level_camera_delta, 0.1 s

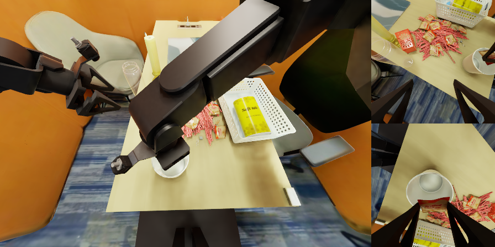R -41 318 99, 0 100 1, -58 -1 81, 54. L -207 257 238, 54 79 30, 49 -1 -87, 82. Base. Camera 443, 1 86 51, 100 -1 0

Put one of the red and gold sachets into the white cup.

R500502496499499500497 L500500500 B500500500
